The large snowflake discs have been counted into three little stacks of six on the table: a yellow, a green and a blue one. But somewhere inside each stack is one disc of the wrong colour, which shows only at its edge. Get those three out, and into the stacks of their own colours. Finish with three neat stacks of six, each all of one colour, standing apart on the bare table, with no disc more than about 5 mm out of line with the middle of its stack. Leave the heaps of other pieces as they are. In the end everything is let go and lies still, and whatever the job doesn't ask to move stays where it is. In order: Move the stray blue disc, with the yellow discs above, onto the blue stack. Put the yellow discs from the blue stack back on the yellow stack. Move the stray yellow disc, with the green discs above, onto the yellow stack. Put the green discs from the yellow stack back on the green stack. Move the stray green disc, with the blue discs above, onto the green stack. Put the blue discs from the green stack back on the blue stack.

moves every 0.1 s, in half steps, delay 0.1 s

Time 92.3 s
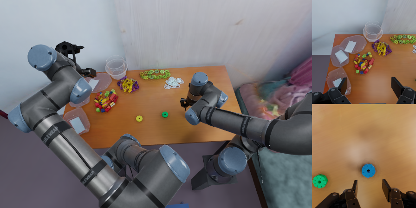C559 R548749384500600500596500472052 L413662383496587548600501506087

hold
hold
hold
hold
hold
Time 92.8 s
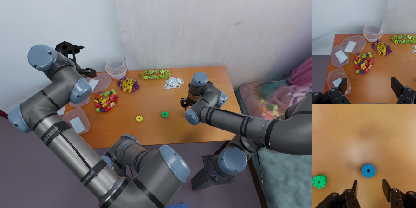C559 R548749384500600500596500472052 L413662383496587548600501506087

done
